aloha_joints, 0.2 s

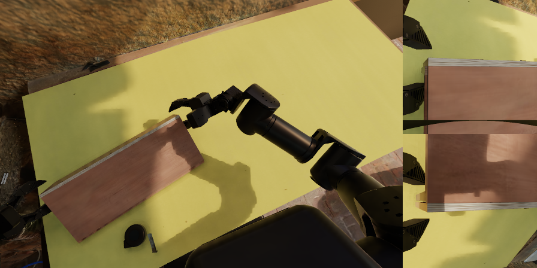R joints -27 -29 35 -97 25 9 61, 531 -9 54, 34 62 -71, 82 18 54, 55. L joints 60 76 44 -92 11 -18 -38, 418 470 66, 58 -35 -74, -82 -19 -55, 56. Camera 155 33 762, 36 -14 -92, -36 -93 0
[1.054, 1.329, 0.761, -1.610, 0.195, -0.313, -0.667, 0.52, -0.476, -0.501, 0.614, -1.699, 0.444, 0.152, 1.068, 0.51]

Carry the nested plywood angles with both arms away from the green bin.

[1.055, 1.395, 0.695, -1.588, 0.223, -0.303, -0.599, 0.50, -0.484, -0.474, 0.630, -1.682, 0.461, 0.163, 1.058, 0.50]
